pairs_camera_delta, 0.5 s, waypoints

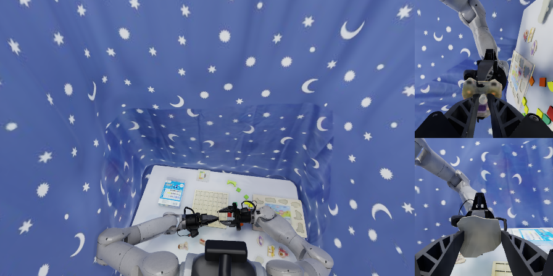R 70 424 1059, -99 -4 -15, -8 -71 70, 48. L 46 426 1054, 100 -8 2, 4 70 71, 10. Camera 1242, 2 -64 -77

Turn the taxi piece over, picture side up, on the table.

R: position x=+4 y=+1 z=+0 rotation rx=+0.1 ry=+0.4 rz=-0.3 grip=+17 | L: position x=-4 y=+2 z=-1 rotation rx=+0.0 ry=-0.4 rz=+0.3 grip=-7
